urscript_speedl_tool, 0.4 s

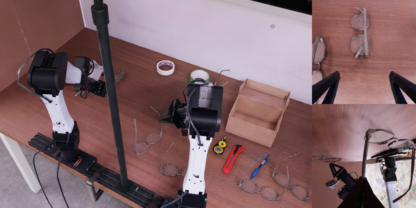R 18 907 795, -81 57 9, -18 -9 -98, 3. L -249 959 1032, 32 74 60, 89 -2 -45, 76. Camera 1021, 0 72 70, 100 0 0

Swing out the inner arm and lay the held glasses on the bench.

speedl(in_tool([0.001, 0.001, -0.001, -0.01, 0.00, 0.01]), a=5) # right
rq_move(255) # right
speedl(in_tool([0.000, -0.001, 0.000, 0.00, 0.00, -0.01]), a=5) # left
rq_move(49) # left
